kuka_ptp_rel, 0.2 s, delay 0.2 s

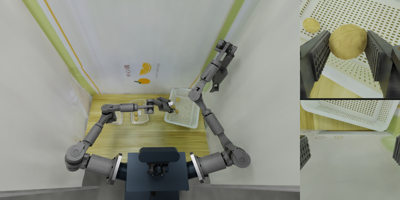R joints -158 -100 -14 -65 93 -129 52, 476 -383 409, -1 1 -100, 100 0 -1, 81. L joints 13 100 -26 -73 -54 57 -11, 446 -168 143, 22 -59 -78, -97 -17 -14, 37. Camera -97 45 1324, 46 -2 -89, -2 -100 1

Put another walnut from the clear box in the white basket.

L: PTP_REL {A1 1.26, A2 6.10, A3 2.92, A4 12.23, A5 -2.40, A6 -8.37, A7 6.21}
L: GRIP(25.9)
